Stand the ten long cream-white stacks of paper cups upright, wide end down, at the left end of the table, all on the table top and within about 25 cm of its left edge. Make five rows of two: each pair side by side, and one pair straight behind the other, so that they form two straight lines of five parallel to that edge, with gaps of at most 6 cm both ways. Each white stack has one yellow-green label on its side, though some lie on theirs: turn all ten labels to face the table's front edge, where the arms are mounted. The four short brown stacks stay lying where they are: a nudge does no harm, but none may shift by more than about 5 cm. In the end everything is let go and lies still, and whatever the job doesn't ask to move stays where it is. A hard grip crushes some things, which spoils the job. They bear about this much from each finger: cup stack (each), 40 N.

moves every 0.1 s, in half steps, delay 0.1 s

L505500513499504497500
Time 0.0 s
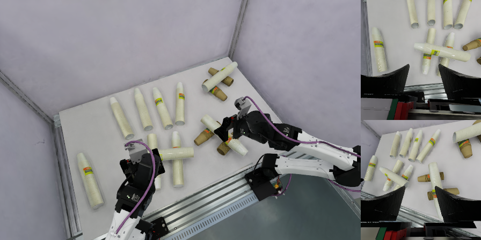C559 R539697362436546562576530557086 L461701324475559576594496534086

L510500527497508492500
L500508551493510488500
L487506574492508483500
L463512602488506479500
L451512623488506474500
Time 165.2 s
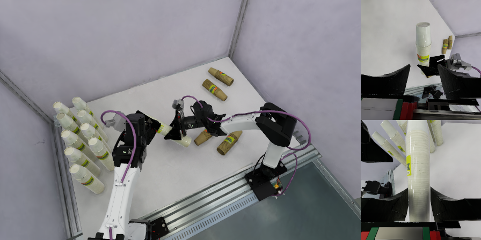C559 R477712359403521492503549587049 L466688356492563577554438556081

R491466476512484517490 L504502491
R491466476512484517490 L505500494
R491468476512484517490 L505500494
R491468476510486516490 L505500494
R492470479511486514490 L503500493
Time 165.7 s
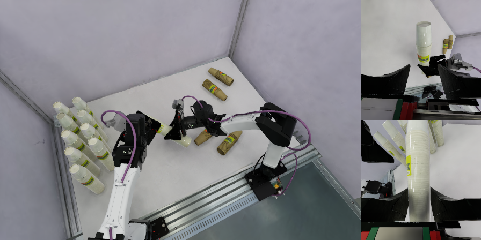C559 R477711358402519490501548588049 L466689356492563577554438556081

R493474481510488511490 L503500495
R494476484508490511490 L503500495
R493476486508490511490 L502500496
R493476486508490511490 L502502496
R494476484508490511490 L502500496
R493476486508490511490 L502502496
R493476486506490510490 L502502496
R493476486506490510490 L502500496
R493476486506490512490 L502500496
R493476486506492510490 L502500496
R493476486506492510490 L502502496
R494472484507490512490 L499500511500500500500
R492468483508488515490 L498498523504498500500
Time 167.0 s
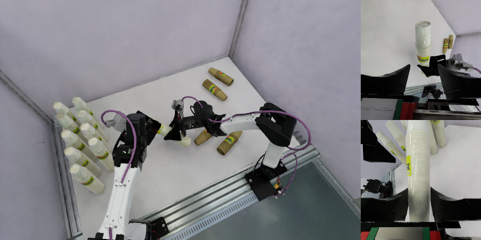C559 R477711358402519489500547588049 L466689356492564577554438557081

R492464481510486516490 L495508544
R491460478511486519490 L494516559
R492464481512488517490 L491526562504498502500
R492466481510488516490 L489532557502500501500
R492470483509490513490 L487520542
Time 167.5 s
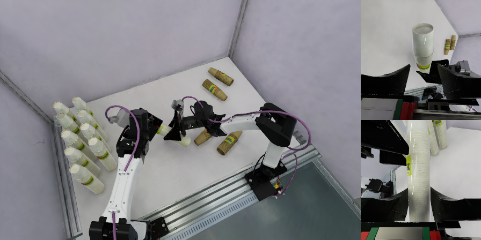C559 R477709357402517488497546589049 L467696363492567574554441559081

R494472484509490513490 L485508531504498500500
R494472484509490513490 L486500529506500501486
R494472484509490513490 L490500531506500501486
R494474484507490512490 L490498526506500501471
R496474485508490511490 L491494520506500501481
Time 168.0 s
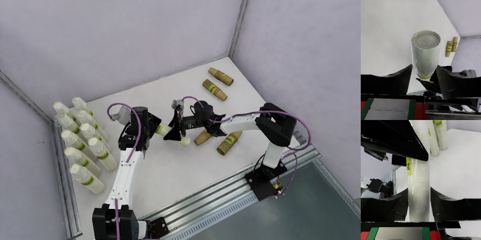C559 R476709357402516488496546589049 L466700368492567573554441560062

R496476485508490511490 L490488513506500501487
R495474487508492511490 L488490507
R495474487508492511490 L488490507
R495474487508492511490 L488490507
R495474487508492511490 L488490507505500503482
R495474487508492511490 L488490507505500503482
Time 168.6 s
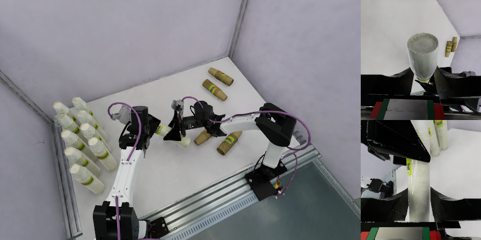C559 R476709357402516487496546589049 L466699368493567574554440559049

R495474487508492511490 L488490507505500503485
R497474488508492511490 L488490507505500503487
R497476488508492511490 L488490507505500503488
R497476488508492511490 L488490507505500503488
R497476488508492511514 L488490507
R497476488508492511514 L488490507
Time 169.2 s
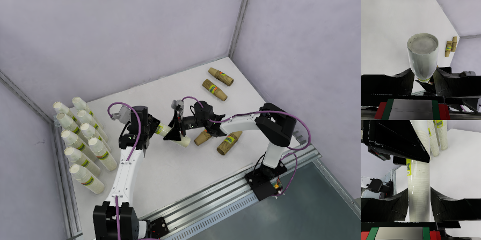C559 R476709357402516487496545589049 L466699368493567574554440559046

R497476488506492510512 L488492506
R499488493500496504500 L496492505
R501490494 L498496504
R501490494 L496496503
R502490492 L496496503
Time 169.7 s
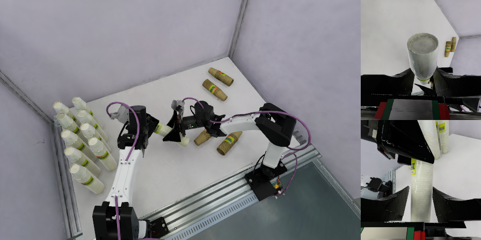C559 R476707356402513486492541591062 L465699369493566575554440558046

R501490494496496503524 L496496503
R502492492496496503524 L496496503
R502496496496498500517 L498496504
R504508506494504495500 L501496503
R504510506493504492500 L502498501
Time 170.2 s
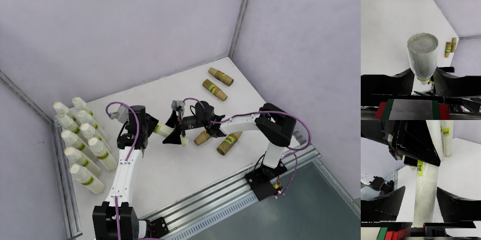C559 R475705354402509482487539591085 L465698369492566575555440558046

R504510506493504492500 L502496501
R504510506493504492500 L502496501
R516500508494504493500 L497488488504498506490
R527492508494502493500 L490478473507498512490
R556484513494500490500 L468474456510498531490
R582482514490496489500 L443474442514496546490
R598484531489502486500 L418480412513492566490
R600496545487508481500 L403482392513492575490
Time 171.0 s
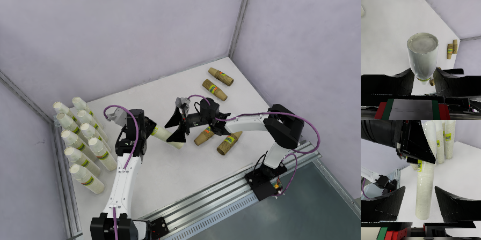C559 R483696355402506479483537591085 L459695362482559579564446555046

R578520546484514477500 L392480374512488583490
R558538541481514475500 L383472367513486586490
R536552526481512475500 L383470374513480586490
R525560518481510475500 L383472378510476582490
R518554513482510478500 L387480393507470574490
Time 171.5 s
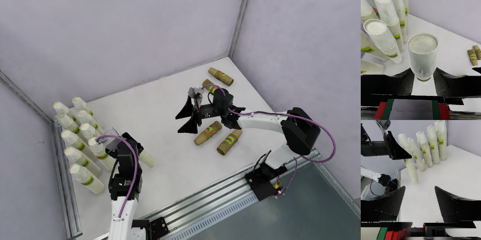C559 R492692360402507482486537592085 L439690337452534581578476557046

R516550512483510481500 L389486408505466564490
R516546514484510482500 L404496428501468549490
R516546514484510482500 L420504444500470538490
R516544514484510483500 L450506465498480523490
R516542514485510484500 L470510479499488515490
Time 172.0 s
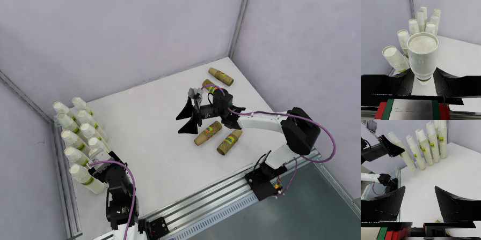C559 R492693360402508482486538591085 L420689322428514568569497573046

R516542514485510484500 L486506491500496509490
R516542514485510484500 L495508496
R515540516485510484500 L500510500
R513540515485510484500 L504512502
R515540516485510484500 L504514502
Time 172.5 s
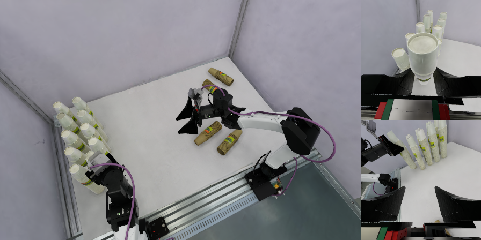C559 R492693360402509482486538591085 L418688321426511567567499574046

R515540516485510484500 L504516502
R513540515485510484500 L504516502
R515540516485510484500 L504516502
R515540516485510484500 L504516502
R515540516485510484500 L504516502
R515540516485510484500 L504512502
R515540516485510484500 L504506502
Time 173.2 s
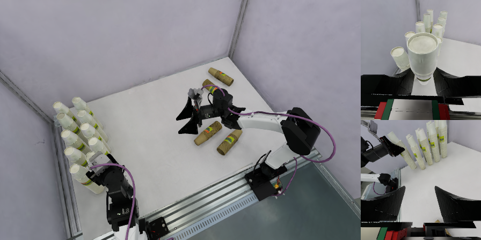C559 R492693360402509482487539591085 L418690321426512567567500574046

R513538515487510485500
R509530509488508488500 L504500502
R504518506491506491500 L504500502
R500510504494504495500 L504500502
R500508504495504496500 L504502502
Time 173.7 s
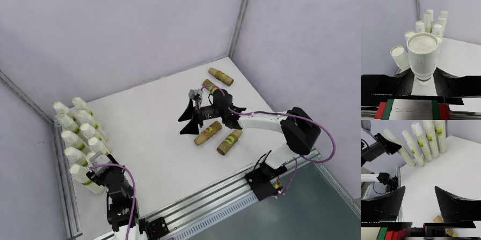C559 R494697361402513483490543590085 L418689321426511567567500574046

R500506504495504496500 L504500502
R500506504495504496500 L504502502
R500504504496504498500 L503502504
R499504506496504498500 L503502504
R499502506 L503500504
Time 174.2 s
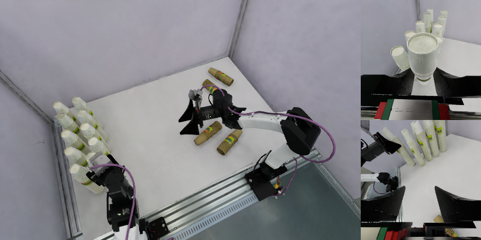C559 R494698361402514483491544589085 L418689321426511567567500574046

R499502506 L504502502
R499502506496506498500 L504502502
R499502506496506498500 L504502502
R499502506 L502510505499502497490
R497502505 L503518508497502496490
R498502504 L501532512495502497490
R498502504 L498542513493500497490
L498546513
L496548514
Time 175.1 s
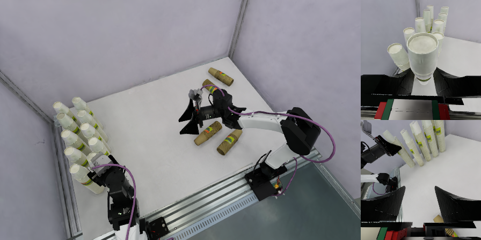C559 R494698361402514484492544590085 L418694322426514566567501574046

L497546512
L497540512
L497534512
L498528510
L498518508
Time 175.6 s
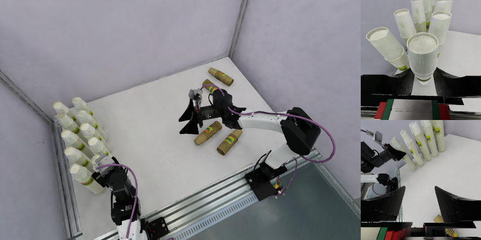C559 R494698362402514485493545589085 L418704323426516565566503575046

L499516506
L500516504499502497514
L501516503496502498508
L502514501496502498505
L504514502
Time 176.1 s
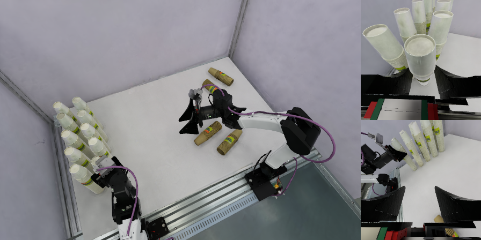C559 R494698362402514485493545589085 L417704323426512566566500575054

L504518502495502497500
L504520502493502497500
L504520502493502497500
L504518502493502497518
L504518502493502497518
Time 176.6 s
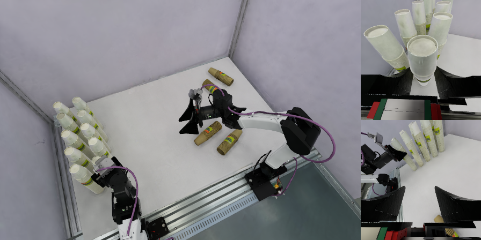C559 R494698362402514485493545589085 L417704323425512566566500575057

L502518501493502497513
L503518499495502497500
L504516500495502497500
L504518502495502497500
L504520502493502497500
L506520492491500496500
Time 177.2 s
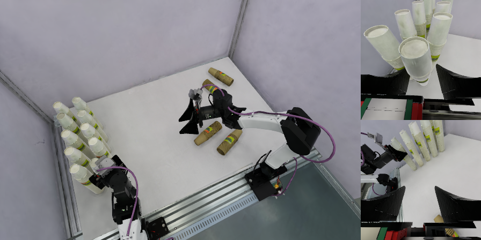C559 R494698362402514485493545589085 L417704323425511566566500575071

L510520483491498496500
L515528467486494496500
L520534454482490496500
L528540431478484496500
L530546413475478497500
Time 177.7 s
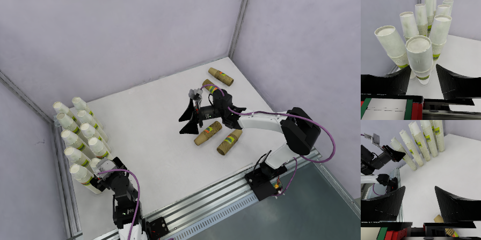C559 R494698362402514485493545589085 L420702319424510564565500576071

L541524418482482496500
L547498429488488497500
L543482447489494499500
L532470460493498501500
L515478467495496502500
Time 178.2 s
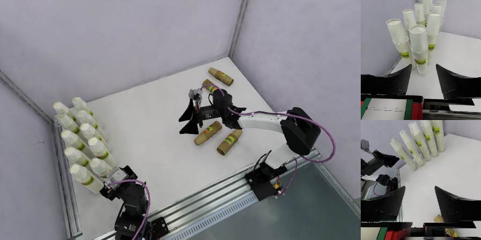C559 R494698362402514485493545589085 L432698312427510568568497573071

L508488475492496503500
L500498480492496503500
L496500485492496503500
L494504488491496505500
L496504489491498505500
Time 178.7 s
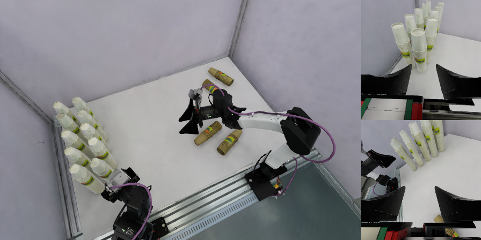C559 R494698362402514485493545589085 L433696310427510567567496574071

L496504489492498503500
L496504489492498503500
L498504490490498502500
L498504490490498502500
L497504492492498503500
L497504492492500503500
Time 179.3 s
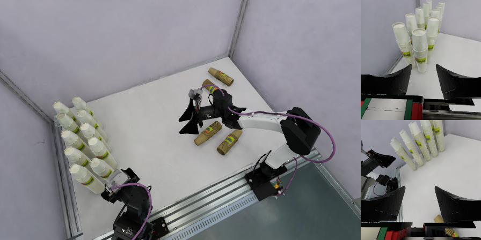C559 R494698362402514485493545589085 L433696310426510567567496575071

L499504493491500505500
L499504493492500503500
L499504493492500503500
L499504493492500503500
L499504493492500503500
L499504493492500503500
L499504493492500503500
L499504493492500503500
L498504495492500503500
L498502495492500503500
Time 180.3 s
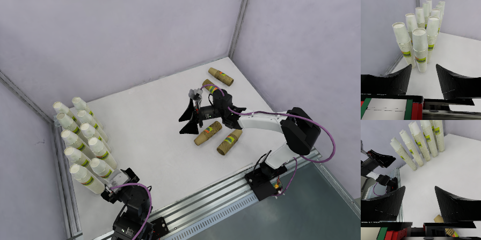C559 R494698362402514485493545589085 L433696309426511567567498574071

L497502496
hold
hold
hold
hold
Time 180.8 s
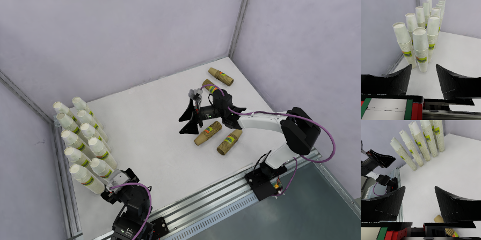C559 R494698362402514485493545589085 L433696309426511567567499574071

hold
hold
hold
hold
hold
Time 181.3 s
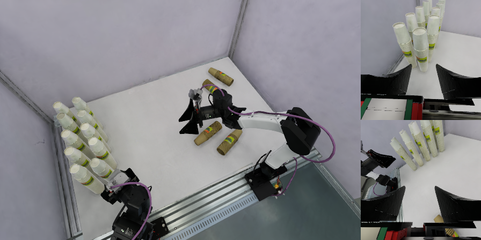C559 R494698362402514485493545589085 L433696309426512566567501574071

hold
hold
hold
hold
hold
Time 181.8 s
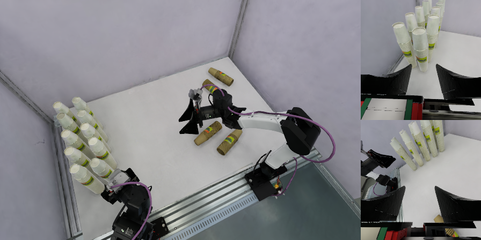C559 R494698362402514485493545589085 L433696309426512567567501574071

done
